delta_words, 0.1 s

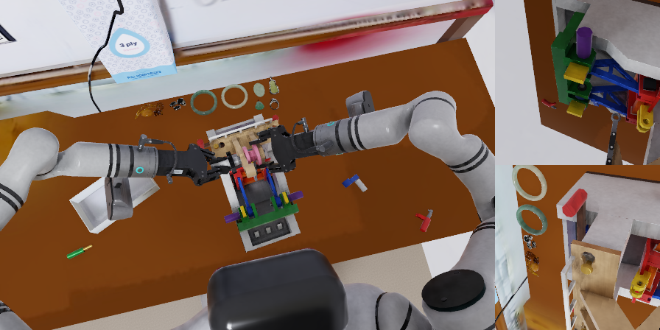R 28 735 216, -76 65 2, 30 38 -88, 44. L -52 738 191, 87 49 9, -30 38 87, 17. Camera 975, 0 97 25, 100 0 0

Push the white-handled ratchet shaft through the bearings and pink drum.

R close 44 L right 8 up 1 away 3 tipaway 0 close 17
